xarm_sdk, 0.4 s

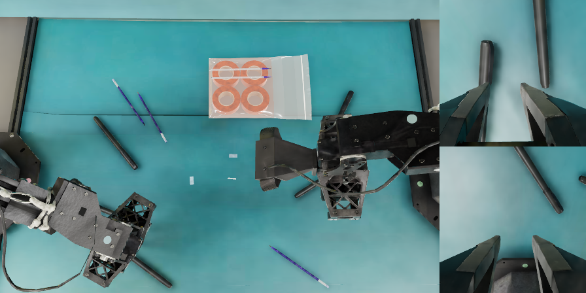R -15 -184 149, 1 -19 -98, 100 1 1, 26. L -109 181 43, 8 15 -98, 88 -48 0, 25. Camera -167 7 801, 30 0 -95, 1 -100 0
right.set_servo_cartesian([-14.9, -183.6, 149.2, 179.3, 10.7, 90.2])
right.set_gripper_position(359)
left.set_servo_cartesian([-109.1, 181.5, 42.8, 179.9, -10.0, 61.6])
left.set_gripper_position(345)

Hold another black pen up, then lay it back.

right.set_servo_cartesian([-14.9, -183.5, 149.1, 179.3, 10.8, 90.2])
right.set_gripper_position(362)
left.set_servo_cartesian([-147.5, 155.0, 30.5, 179.7, -9.3, 55.4])
left.set_gripper_position(371)
